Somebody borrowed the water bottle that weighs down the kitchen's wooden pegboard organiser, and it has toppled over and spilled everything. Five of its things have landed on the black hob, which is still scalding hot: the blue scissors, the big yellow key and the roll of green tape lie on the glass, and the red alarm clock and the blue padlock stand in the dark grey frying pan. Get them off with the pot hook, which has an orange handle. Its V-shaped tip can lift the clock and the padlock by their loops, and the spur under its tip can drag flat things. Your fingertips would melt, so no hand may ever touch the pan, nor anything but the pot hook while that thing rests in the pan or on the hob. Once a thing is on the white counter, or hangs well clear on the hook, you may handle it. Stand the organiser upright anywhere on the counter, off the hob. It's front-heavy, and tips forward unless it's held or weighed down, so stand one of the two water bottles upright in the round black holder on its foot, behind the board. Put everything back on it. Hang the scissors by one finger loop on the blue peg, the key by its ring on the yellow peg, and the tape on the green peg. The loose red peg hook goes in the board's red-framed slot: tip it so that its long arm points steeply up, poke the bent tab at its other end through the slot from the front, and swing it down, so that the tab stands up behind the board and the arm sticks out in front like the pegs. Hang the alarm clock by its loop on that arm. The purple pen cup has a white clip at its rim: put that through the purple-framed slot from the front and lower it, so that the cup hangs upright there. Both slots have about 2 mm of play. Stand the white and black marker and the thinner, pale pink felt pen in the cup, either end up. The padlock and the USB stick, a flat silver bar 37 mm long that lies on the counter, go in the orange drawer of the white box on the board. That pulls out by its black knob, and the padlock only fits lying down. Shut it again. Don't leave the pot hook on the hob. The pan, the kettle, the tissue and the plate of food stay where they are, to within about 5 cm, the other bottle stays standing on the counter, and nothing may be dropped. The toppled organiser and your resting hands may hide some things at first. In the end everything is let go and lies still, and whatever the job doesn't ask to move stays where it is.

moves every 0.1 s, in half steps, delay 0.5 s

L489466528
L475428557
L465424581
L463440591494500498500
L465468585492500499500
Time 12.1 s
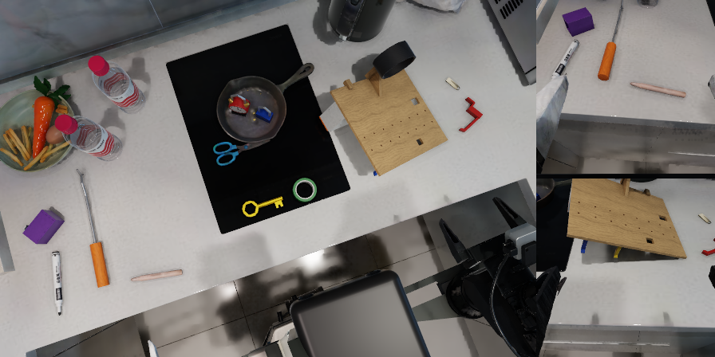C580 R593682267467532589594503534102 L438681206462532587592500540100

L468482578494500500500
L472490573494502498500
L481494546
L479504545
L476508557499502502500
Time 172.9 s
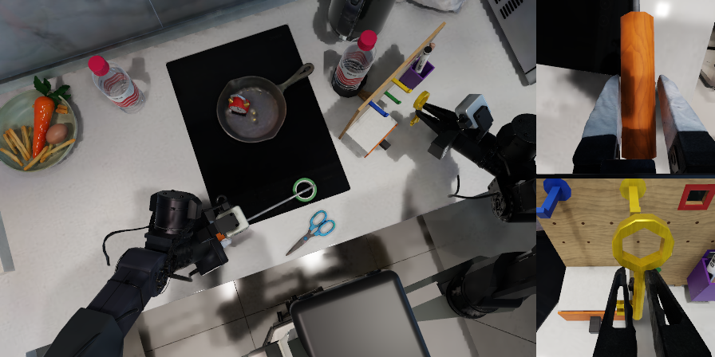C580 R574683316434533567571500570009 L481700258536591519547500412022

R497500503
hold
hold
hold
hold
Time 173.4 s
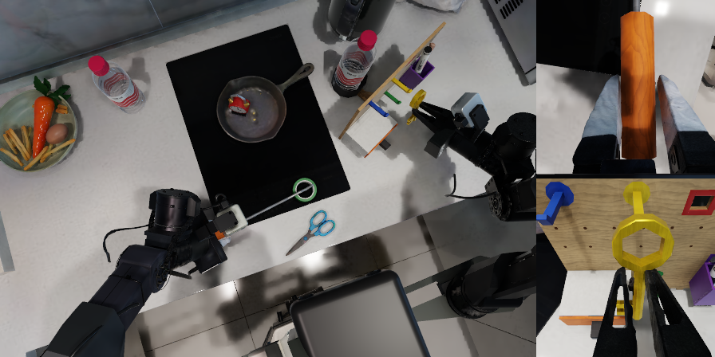C580 R572683316434533567571500570009 L480702258536592518547499412022

R492498508
R485498515
R480500518
R480502518
R487502510
R490502509
R489504511
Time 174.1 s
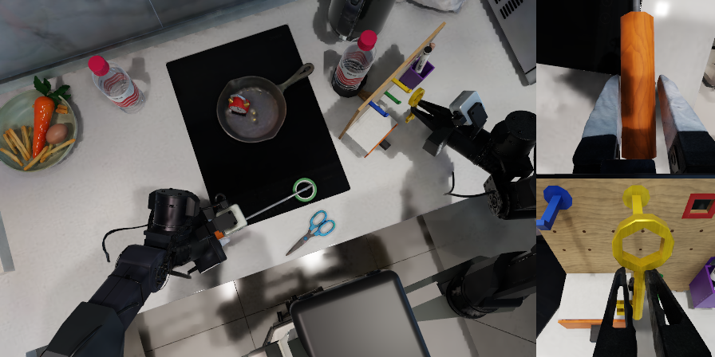C580 R571683318434533568572500570009 L480701258536591518547499412022

R487506510
R490508509
R490510509
R490508509
R492506508
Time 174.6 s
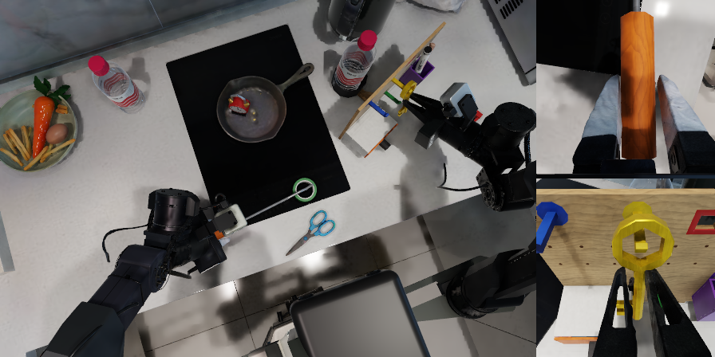C580 R568683321434533568572499570009 L480701259536591518547499412022

R496502505
hold
hold
hold
R500498500499500502518
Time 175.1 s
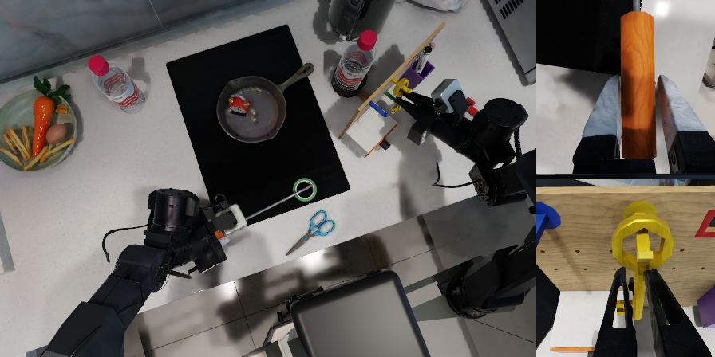C580 R566685323434534567571500570009 L480701259536591518547499412022

R500498500499500502518
R500500500502500501514
hold
hold
hold
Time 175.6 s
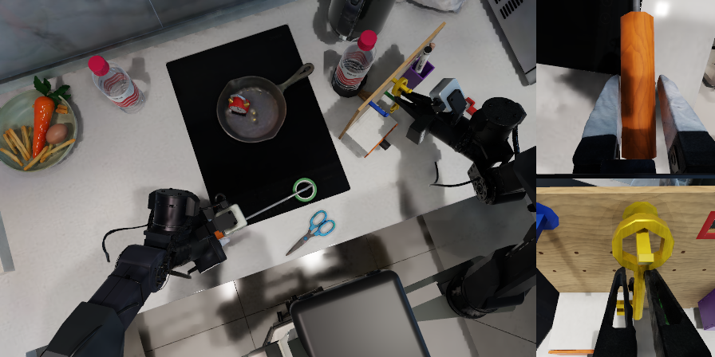C580 R565686323434534567571500570011 L480701259536591518547499412022

hold
R522500479
R544500457
R545502460
R536500461494506498500
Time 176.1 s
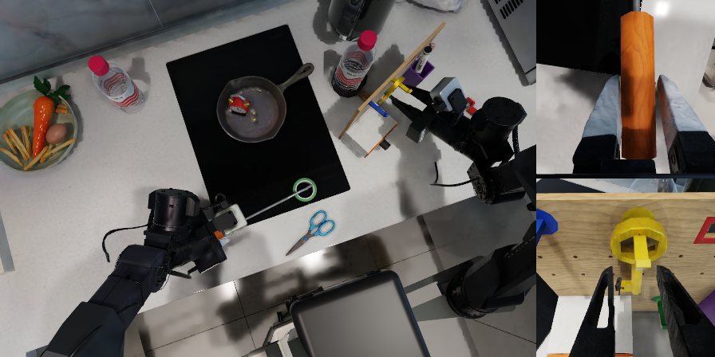C580 R565685324434532568572500570026 L480701259536591518547499412022

R532504455490508498500
R512508455483516499505
R491516464474522500505
R471514464471520501506
R467512465473518502500
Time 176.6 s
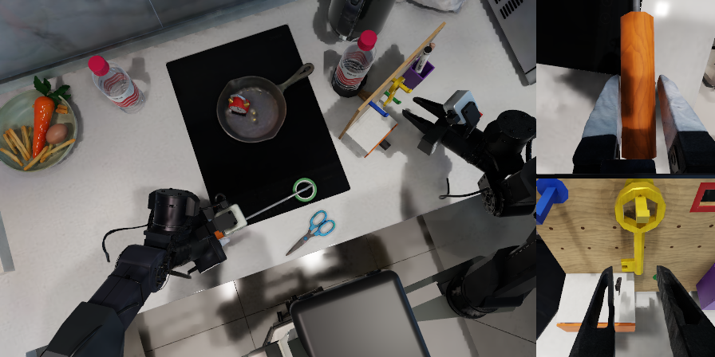C580 R571686317434534567572502570026 L480701259536591518547499412022

R464512466475516503505
R465512468473518502500
R465512468473518502505
R464510468472518504500
R464512468472518504506
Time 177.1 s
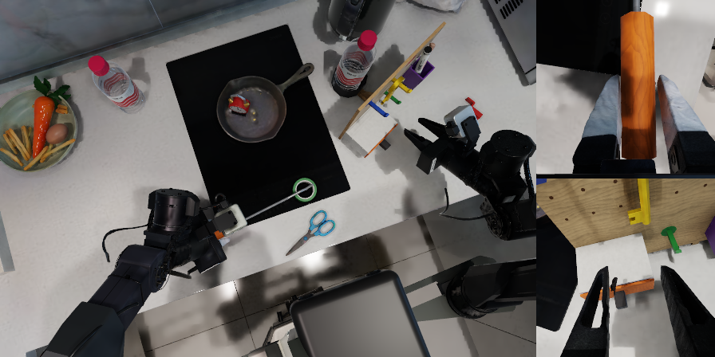C580 R572690308447548569583514554033 L480701259536591518547499412022

R464512468473516502500
R465512468473518502505
R465514468473518502500
R465514470471518501506
R467518469470518500500
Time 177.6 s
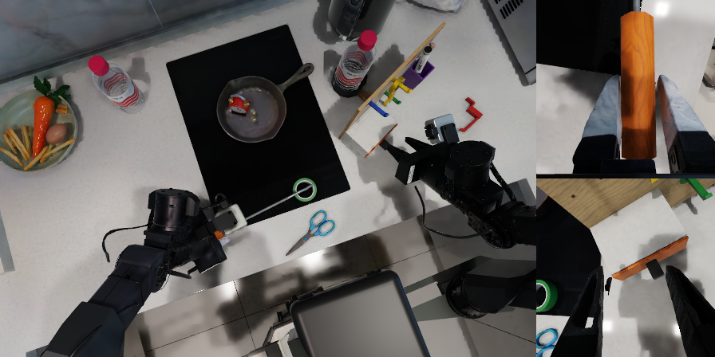C580 R566695300460565564592527529040 L480701259536591518547499412022

R467516471471518501505
R467516469471518501500
R467516469471520501505
R469516470472520499500
R469518470472518499506
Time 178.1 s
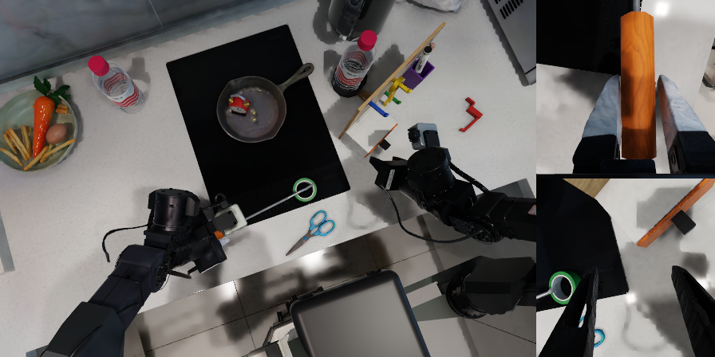C580 R559699292471580553594533502049 L480701259536591518547499412022

R469518470471520501500
R469518470471520501506
R469518470470520500500
R469518470470520500505
R471518471471520501500
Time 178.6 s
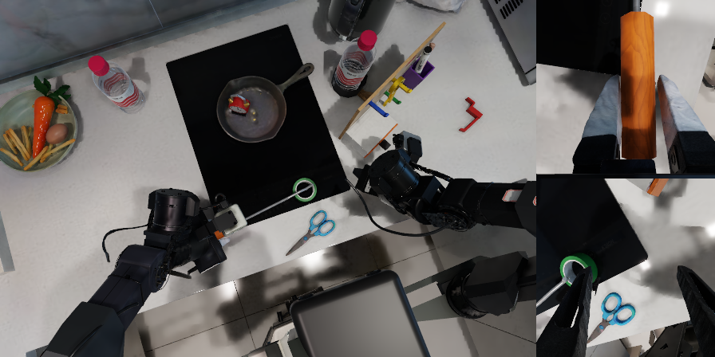C580 R553703284479591535591532474056 L480701259536591518547499412022

R471518471471520501505
R471518471471520501500
R472516473474518500506
R478514476478516500500
R482512482482514501500
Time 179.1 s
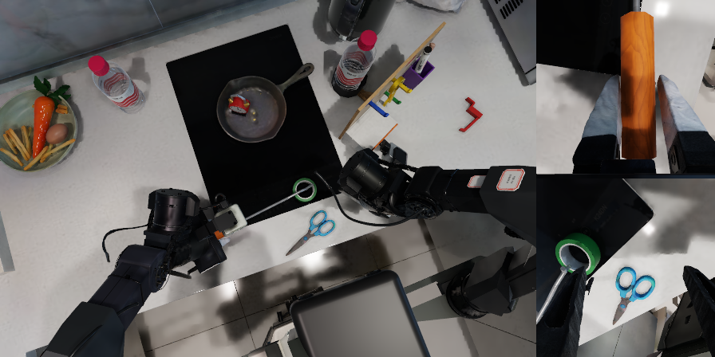C580 R546707277482597514583523448065 L480701259536591518547499412022

R489506489489506500500
R490506492492504499500
R489506491491508501500
R489506489489508500500
R489506489488506502500
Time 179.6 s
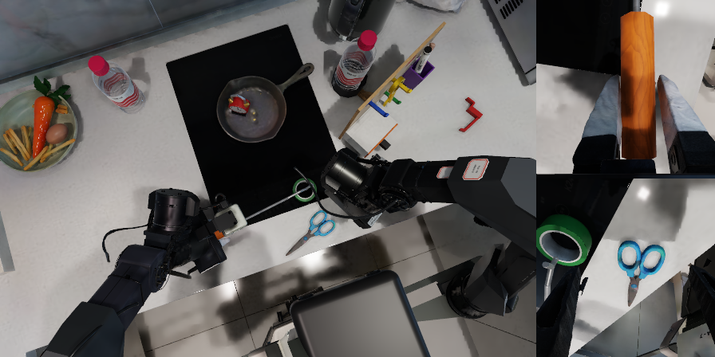C580 R539711270482598495571510431072 L480701259536591518547499412022

R489506489488506502500
R490506492491508501500
R495504496
hold
hold
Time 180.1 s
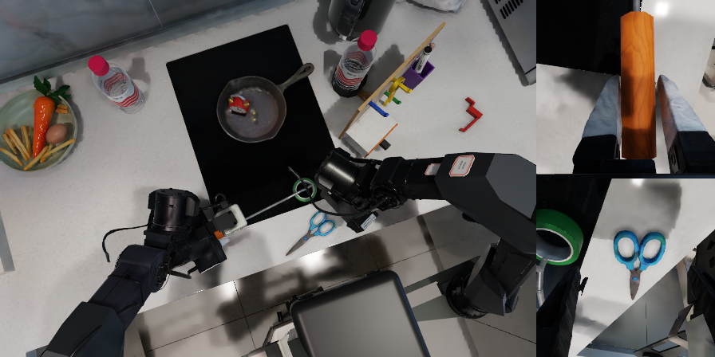C580 R537713267481597487567503426072 L480701259536591518547499412022

hold
R495504496510500487500
R492510492521498476500
R485512485524494473500
R485512483523496471500
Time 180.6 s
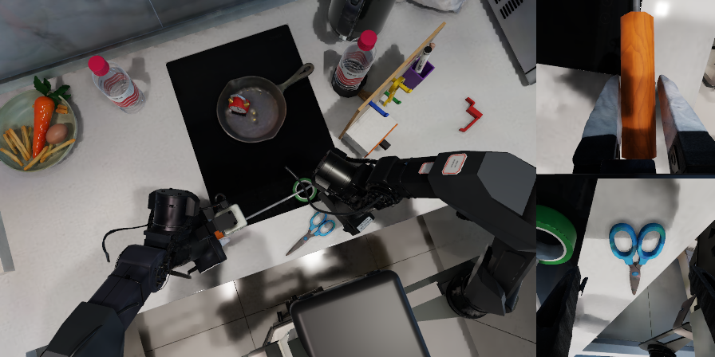C580 R536714265480597483564500423072 L480701259536591518547499412022

R483510482523496471494
R483512482522496472494
R486516486521496476494
R489518489518496477500
R492512492511496485500
R495512496502498494500
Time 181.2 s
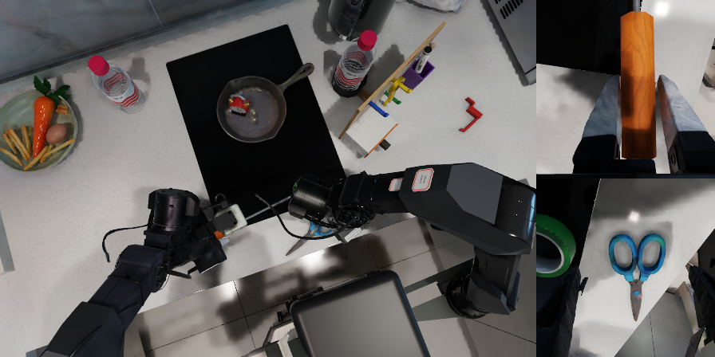C580 R534716264502600501563500422071 L480701259536591518547499412022

R502512501
R503512503
R503514503
R505516504
R503514503
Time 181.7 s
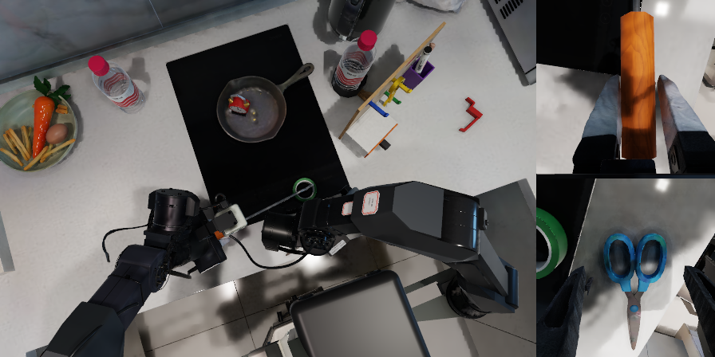C580 R532720262520597515564499424065 L480701259536591518547499412022

R504508502
R502502501
hold
hold
R501508503
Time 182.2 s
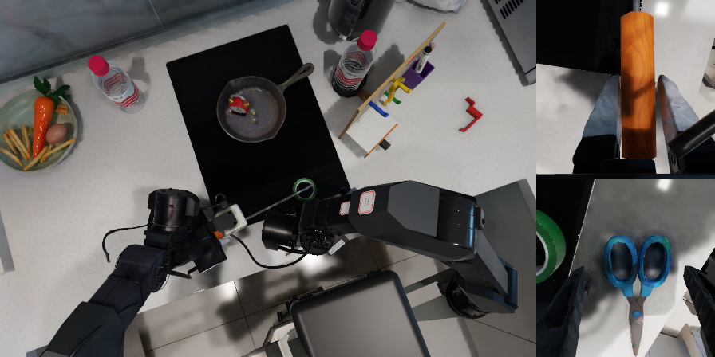C580 R532722262519597516564500423065 L480701259536591518547499412022

R502514501
R504514502
R503514499
R502514501
R502514501
R502508501501500498460
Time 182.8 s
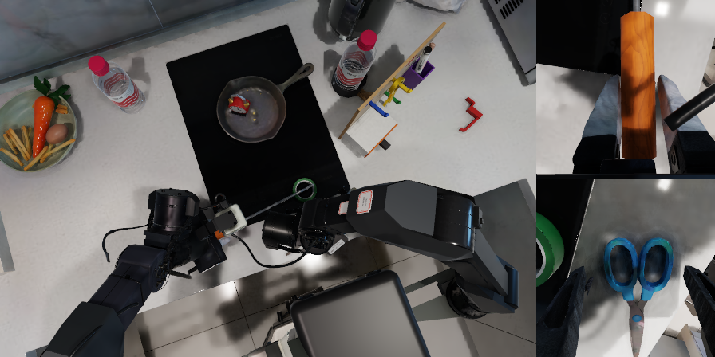C580 R532723262519597516564500423065 L480701259536591518547499412022

R503504499501498498460
R500502500502498501460
R502502501500500500460
R502502501501500498460
hold
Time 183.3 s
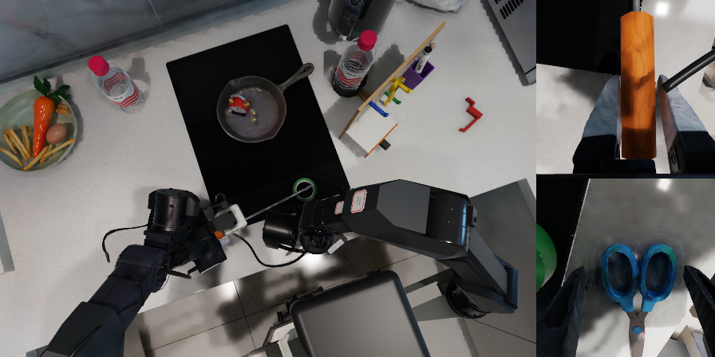C580 R533726262519597516564500423059 L480701259536591518547499412022

hold
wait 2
R506462500
R511424500502498501490
R509412510507488503490
R505414519515480506490
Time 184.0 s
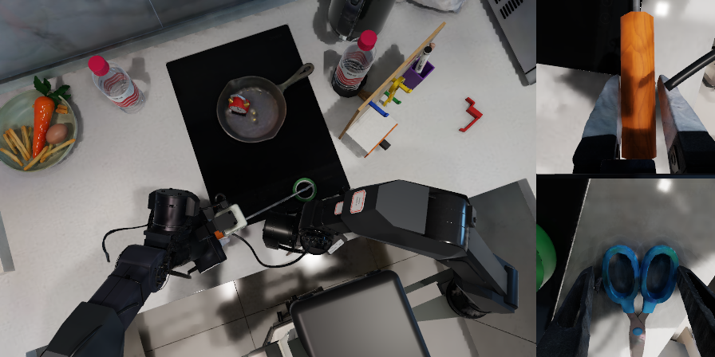C580 R533726262519597516564500424053 L480701259536591518547499412022

R512430522519474501490
R516438524522470500490
R518446525522468500490
R518446525521468502490
R518450525521470502490
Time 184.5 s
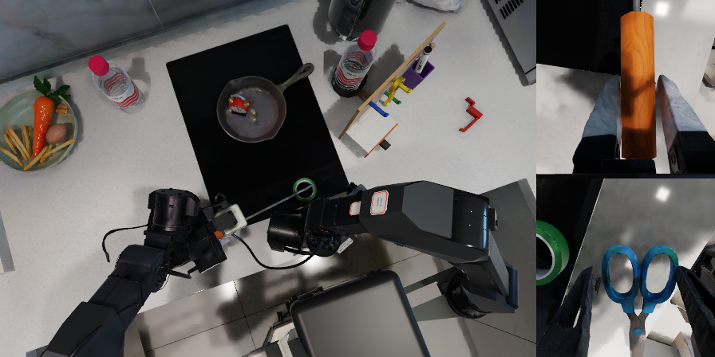C580 R536715264521596521568501427053 L480701259536591518547499412022

R518454525523470503490
R517460527523470503490
R520462525522470500490
R520464525522470500490
R520464525523470503490
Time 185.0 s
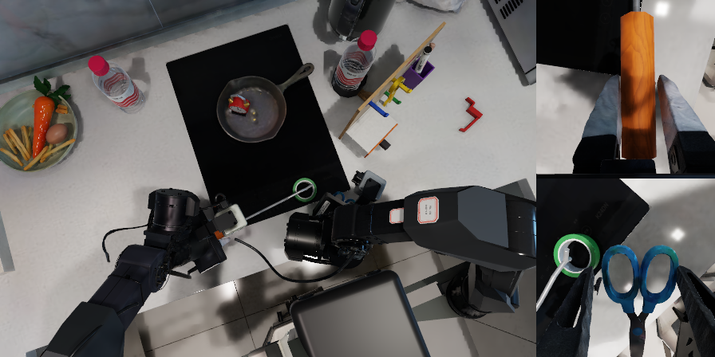C580 R540702271514589544586511451053 L480701259536591518547499412022

R521466528522472505490
R523466529522472505490
R525468530523472503490
R525470528523472503490
R525472528522472505490
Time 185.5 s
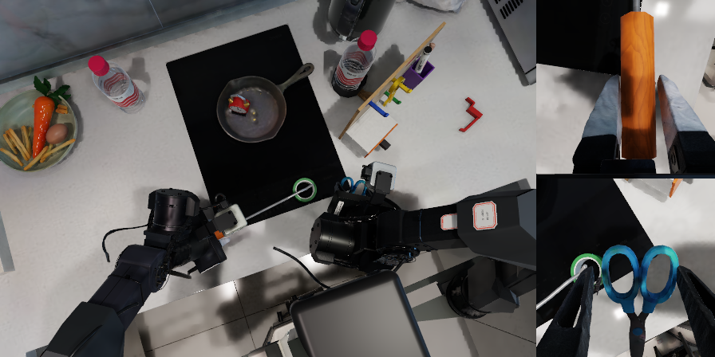C580 R544693278499578563597515482053 L480701259536591518547499412022

R525472528522472505490
R527472529523474503490
R525472528523474503490
R525474530523472503490
R526476530523472503490
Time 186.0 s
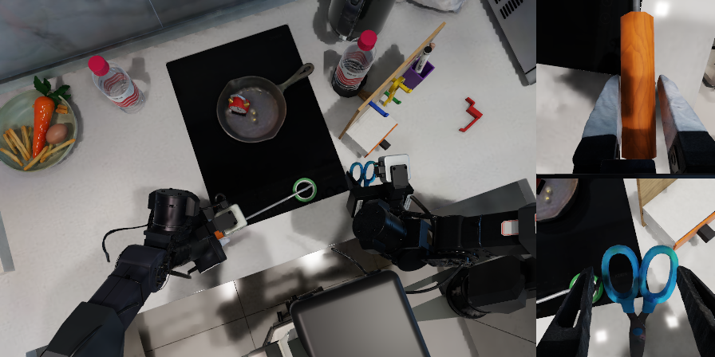C580 R548686285480564574598514515053 L480701259536591518547499412022

R530480532523474501490
R530484532523476501490
R524490521514490502490
R522494520513490501490
R513494516515480500490
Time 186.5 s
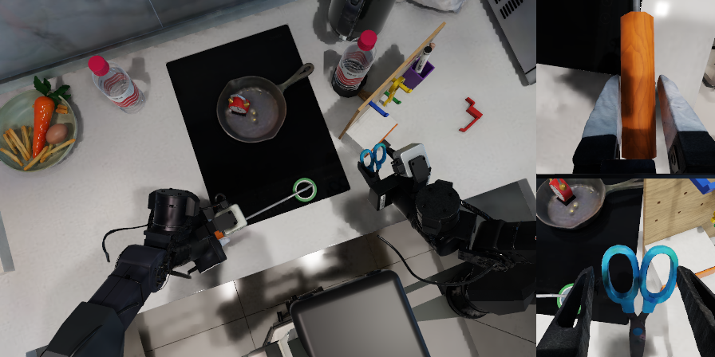C580 R551681292457550575589508546053 L480701259536591518547499412022

R519496521516486498490
R514498512509494499490
R513498512506494500490
R509496510511488500490
R512496513512488498490
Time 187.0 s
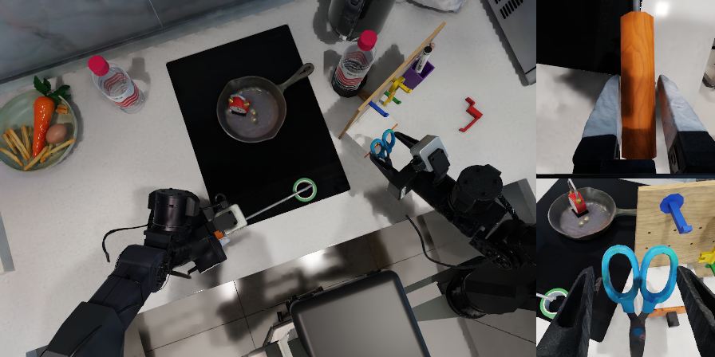C580 R555678297441537572577500564053 L480701259536591518547499412022

R512498513511488500490
R510494513511492500490
R508498508
R502496501
R501494498
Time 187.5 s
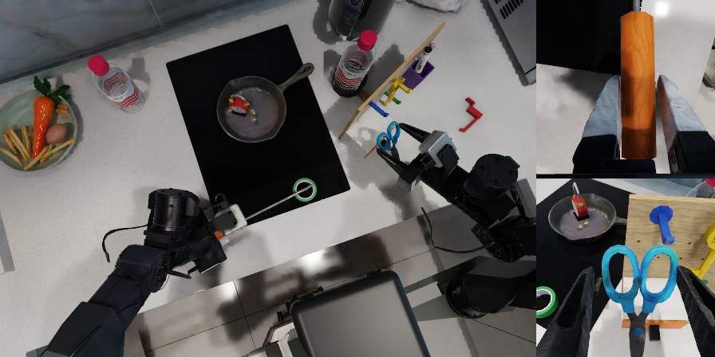C580 R557678300434532568570493571053 L480701259536591518547499412022

R499494497
R499494497
R499496497
hold
hold
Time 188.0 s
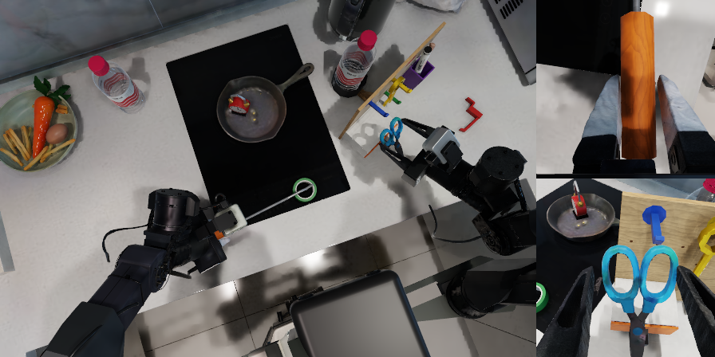C580 R559678302431530566567490574053 L480701259536591518547499412022

hold
hold
hold
R494494508501498503490
R487488516505496504490
R490490513505498504490
R495498507
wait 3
